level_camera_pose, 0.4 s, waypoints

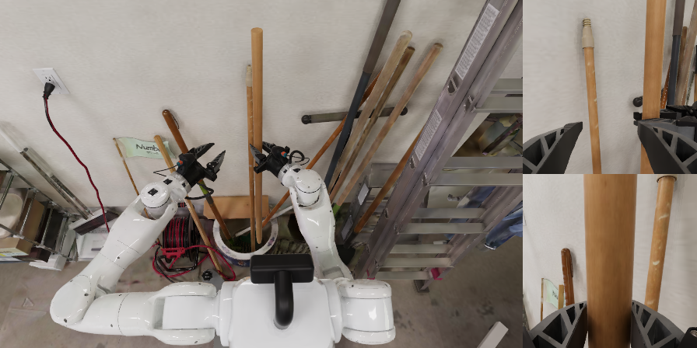R -17 893 670, -66 9 75, 75 8 65, 25. L -145 839 613, 61 8 79, 79 -7 -60, 52. Camera 1937, 0 85 53, 100 0 0
R496723418434509575575508565025 L464710403561508579579493440052

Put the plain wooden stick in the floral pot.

R475722417423506563563507577000 L466693405562507578578494438052
